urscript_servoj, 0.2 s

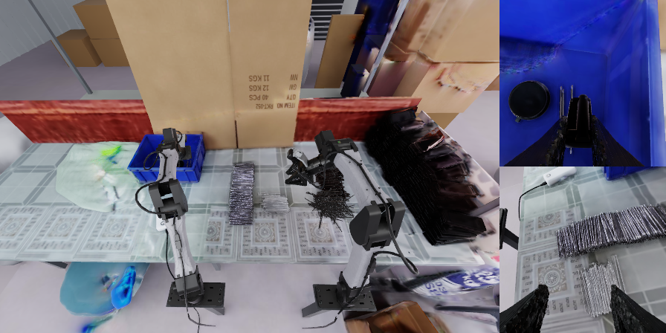R joints 10 109 111 -78 -48 -58, 367 -79 247, 3 77 -64, 96 -19 -18, 55. L joints 16 141 135 -45 9 5, 611 420 122, 64 1 -77, 10 -99 6, 22. Camera -113 57 877, 65 2 -76, 2 -100 -2
servoj([0.1718, 1.9043, 1.9314, -1.3576, -0.8450, -1.0188]) # right
rq_move(106) # right
servoj([0.2721, 2.4684, 2.3566, -0.7804, 0.1581, 0.0936]) # left
rq_move(195) # left

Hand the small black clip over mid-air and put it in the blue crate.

servoj([0.1400, 1.8972, 1.9288, -1.4518, -0.8359, -1.0450]) # right
rq_move(102) # right
servoj([0.2770, 2.5566, 2.4287, -0.6905, 0.0955, 0.0852]) # left
rq_move(255) # left
